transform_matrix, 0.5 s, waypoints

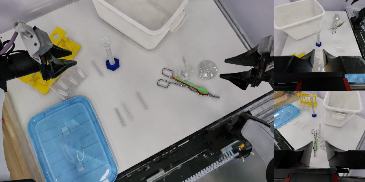R 199 -320 195, 72 61 -32, 64 -76 0, 46. L 435 77 213, 1 -94 -35, -100 -1 1, 33. Camera 156 9 757, 18 -10 -98, -47 -88 1
right matrix: 0.244 0.645 0.724 0.199 0.203 -0.765 0.612 -0.320 0.948 -0.003 -0.317 0.195; gripper: 0.046
left matrix: 0.013 -1.000 0.009 0.435 -0.346 -0.013 -0.938 0.077 0.938 0.009 -0.346 0.213; gripper: 0.033

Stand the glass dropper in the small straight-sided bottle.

done
